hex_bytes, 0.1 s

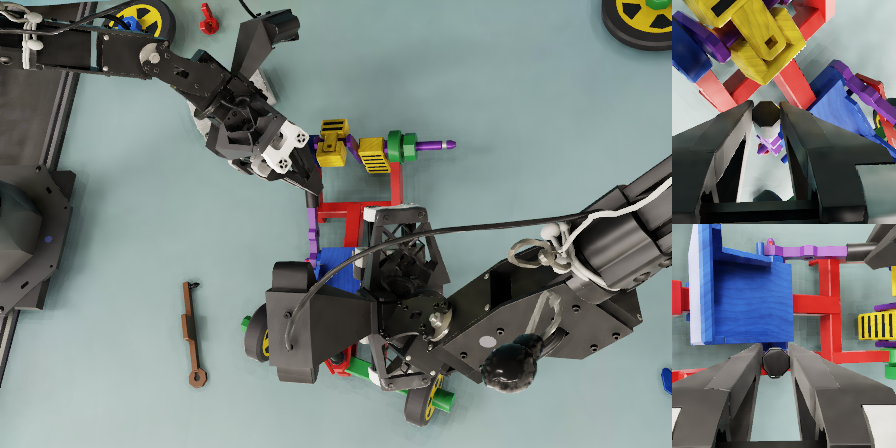R -135 597 190, -48 74 47, 10 -49 87, 13. L -210 627 310, 46 83 -31, 68 -55 -48, 13. Camera 707, -25 89 37, 96 27 0

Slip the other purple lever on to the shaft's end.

800800800800800800FFF7E482A7E384E87284AFFF
